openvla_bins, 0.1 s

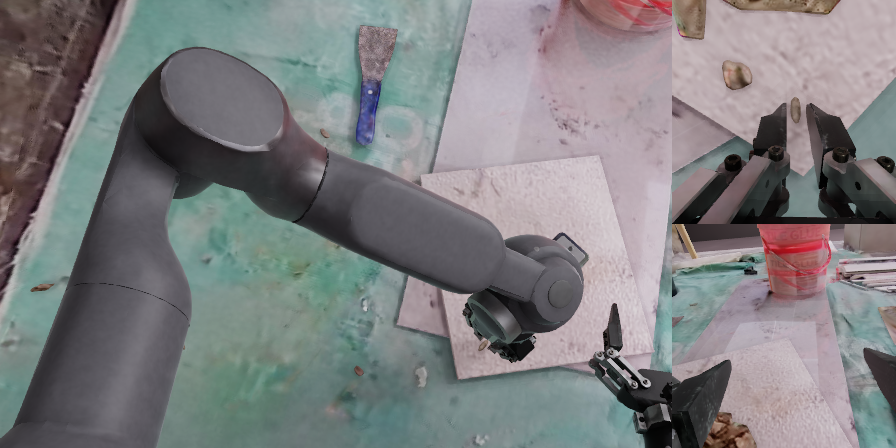R 359 100 859, 14 -79 60, 99 14 -6, 88. L 201 157 1013, 5 33 94, 68 69 -27, 14. Camera 1028, 0 -37 -93

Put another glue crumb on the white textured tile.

128 128 128 128 128 128 255 128 128 128 128 128 128 55
